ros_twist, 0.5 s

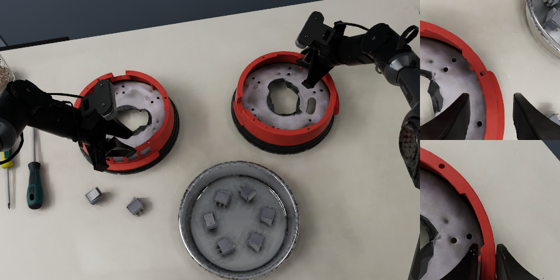R 562 -259 67, 47 41 -78, 78 -60 16, 13. L 385 142 107, -4 -63 -78, -98 -12 15, 38. Camera 14 -12 852, 43 -1 -90, -12 -99 -4

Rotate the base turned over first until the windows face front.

right_twist: {linear: {x: -0.045, y: -0.048, z: 0.000}, angular: {x: 0.01, y: 0.00, z: -0.64}}
right_gripper: {position: 0.000}
left_twist: {linear: {x: 0.000, y: 0.000, z: 0.000}, angular: {x: 0.00, y: 0.00, z: 0.00}}
left_gripper: {position: 0.038}
